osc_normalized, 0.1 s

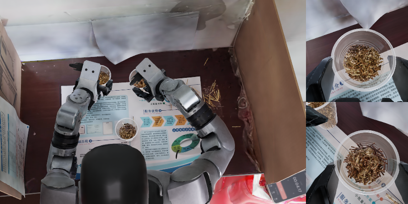R 346 -52 78, 48 50 -72, 71 -71 -2, 61. L 362 70 81, 69 -30 -66, -40 -92 0, 62. Camera -95 -55 1179, 32 -2 -95, -6 -100 0

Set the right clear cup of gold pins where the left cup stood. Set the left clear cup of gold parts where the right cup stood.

[0.011, 0.102, 0.000, 0.008, 0.002, 0.005, -0.18, 0.002, 0.085, 0.008, -0.001, 0.001, 0.065, -0.18]
